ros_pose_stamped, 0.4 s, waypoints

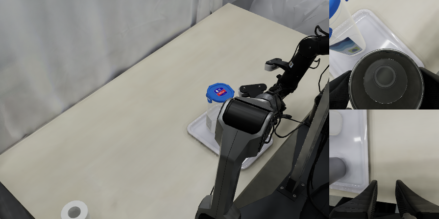R 142 -232 103, 16 28 -95, -4 -96 -29, 25. L 146 -66 124, 37 -34 -86, -67 -74 0, 88. Camera -183 667 964, 48 -50 -72, -73 -69 -1
right_pose: {position: {x: 0.1416, y: -0.2322, z: 0.1030}, orientation: {x: -0.986, y: 0.032, z: -0.077, w: 0.146}}
right_gripper: {position: 0.0249}
left_pose: {position: {x: 0.1461, y: -0.0664, z: 0.1236}, orientation: {x: 0.901, y: -0.346, z: 0.243, w: 0.095}}
left_gripper: {position: 0.0878}

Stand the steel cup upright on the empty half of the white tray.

right_pose: {position: {x: 0.1415, y: -0.2320, z: 0.1029}, orientation: {x: -0.986, y: 0.033, z: -0.077, w: 0.146}}
right_gripper: {position: 0.0259}
left_pose: {position: {x: 0.1463, y: -0.0651, z: 0.1207}, orientation: {x: 0.899, y: -0.351, z: 0.245, w: 0.093}}
left_gripper: {position: 0.0994}
